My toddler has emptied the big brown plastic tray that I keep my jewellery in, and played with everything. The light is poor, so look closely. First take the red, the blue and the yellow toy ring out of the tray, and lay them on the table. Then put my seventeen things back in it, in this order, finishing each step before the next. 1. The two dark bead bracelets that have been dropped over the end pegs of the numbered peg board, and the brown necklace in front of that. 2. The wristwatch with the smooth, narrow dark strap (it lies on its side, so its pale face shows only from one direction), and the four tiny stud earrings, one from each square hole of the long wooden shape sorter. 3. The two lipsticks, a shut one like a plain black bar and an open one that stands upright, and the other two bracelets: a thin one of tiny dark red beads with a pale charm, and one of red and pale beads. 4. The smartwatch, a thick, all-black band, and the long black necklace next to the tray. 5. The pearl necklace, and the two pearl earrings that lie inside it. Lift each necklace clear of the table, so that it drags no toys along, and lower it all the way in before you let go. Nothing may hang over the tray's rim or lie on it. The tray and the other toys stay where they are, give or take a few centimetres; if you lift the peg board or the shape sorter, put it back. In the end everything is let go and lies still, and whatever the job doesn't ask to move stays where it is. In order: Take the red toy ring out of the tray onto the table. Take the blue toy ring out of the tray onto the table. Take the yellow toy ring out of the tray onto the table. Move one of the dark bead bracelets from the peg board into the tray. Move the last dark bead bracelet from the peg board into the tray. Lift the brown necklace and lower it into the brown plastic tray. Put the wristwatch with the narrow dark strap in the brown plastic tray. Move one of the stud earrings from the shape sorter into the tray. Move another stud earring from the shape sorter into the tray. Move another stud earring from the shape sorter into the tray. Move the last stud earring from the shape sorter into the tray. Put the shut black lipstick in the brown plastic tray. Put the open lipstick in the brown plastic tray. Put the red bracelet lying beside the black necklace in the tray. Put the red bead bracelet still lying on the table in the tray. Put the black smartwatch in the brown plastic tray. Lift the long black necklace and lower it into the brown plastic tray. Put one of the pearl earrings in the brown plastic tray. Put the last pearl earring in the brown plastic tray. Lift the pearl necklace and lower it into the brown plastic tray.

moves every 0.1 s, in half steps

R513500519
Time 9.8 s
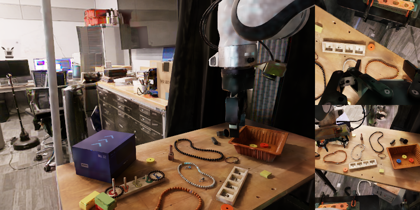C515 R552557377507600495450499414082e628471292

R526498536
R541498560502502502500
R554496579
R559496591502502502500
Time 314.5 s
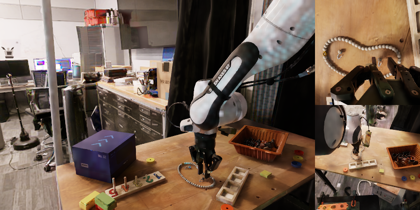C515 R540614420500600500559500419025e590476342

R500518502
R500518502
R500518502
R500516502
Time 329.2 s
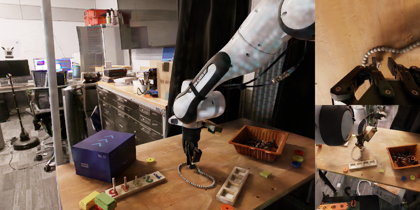C515 R531616440500600500527500404025e581485355

R494510506
R494510506
R494508506
R496506506500502500475
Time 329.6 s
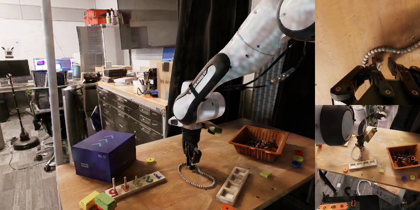C515 R531617440500600500526500403024e581486355

R496504506500500500475
R496500506500500500478
R496498506500500500487
R498498504500500500492
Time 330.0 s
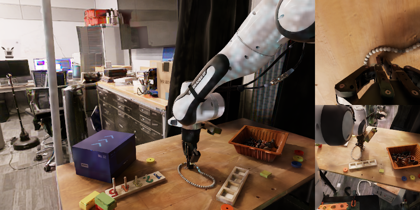C515 R530618440500600500526500403008e581486355

R500498500500500500492
R500500498498500500492
hold
hold
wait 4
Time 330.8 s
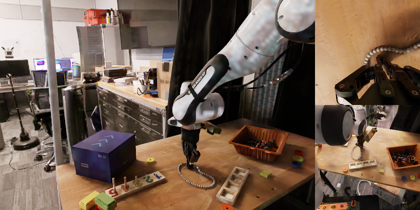C515 R530618441500600500526500403008e581486356

hold
hold
R500474500
R500448500
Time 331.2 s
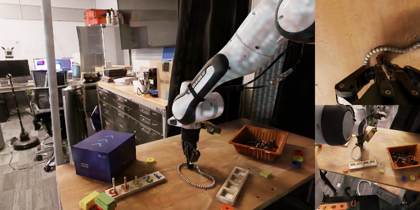C515 R530617441501600499526499403008e581486355

R504408500
R508376498
R526372501
R544384506
